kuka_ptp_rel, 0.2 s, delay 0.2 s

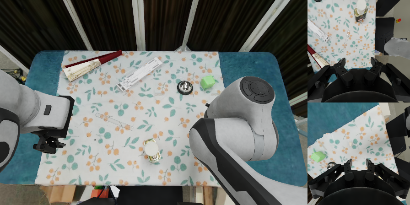R joints 15 -16 -10 -154 -2 140 75, 401 -212 186, 2 3 -100, -92 40 -1, 48. L joints -1 -40 1 -153 -1 113 46, 336 245 312, 1 -2 -100, -100 1 -1, 85. Camera 230 -17 820, 37 0 -93, 4 -100 1

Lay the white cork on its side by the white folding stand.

R: PTP_REL {A1 -0.11, A2 7.71, A3 -0.30, A4 -0.01, A5 4.07, A6 7.46, A7 -3.17}
R: GRIP(47.9)
